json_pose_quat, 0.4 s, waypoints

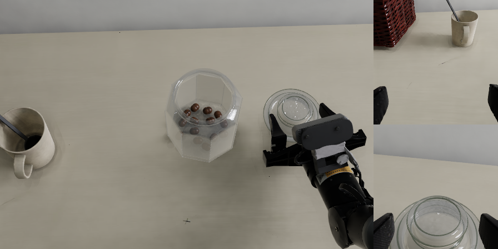R 534 -174 46, 91 22 -35, 23 -97 0, 82. L 178 322 163, 90 11 -42, 10 -99 -4, 100. Camera 155 6 861, 41 1 -91, 1 -100 0
{"right": {"position": [0.534, -0.174, 0.046], "rotation": [0.067, -0.816, -0.096, -0.566], "gripper": 0.082}, "left": {"position": [0.178, 0.322, 0.163], "rotation": [0.042, -0.842, -0.031, -0.537], "gripper": 0.100}}

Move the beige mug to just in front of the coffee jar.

{"right": {"position": [0.457, -0.201, 0.117], "rotation": [0.060, -0.831, -0.088, -0.545]}, "left": {"position": [0.282, 0.311, 0.147], "rotation": [0.038, -0.901, 0.061, -0.429], "gripper": 0.095}}
